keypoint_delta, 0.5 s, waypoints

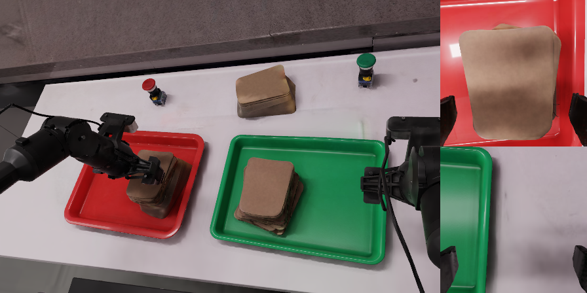R 124 586 232, 7 93 35, 98 0 -19, 99. L -383 616 349, 5 99 16, 95 0 -32, 99. Camera 716, -27 82 51, 95 31 0

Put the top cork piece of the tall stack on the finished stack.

R500500500496500500505500499 L503520507504499509490500492
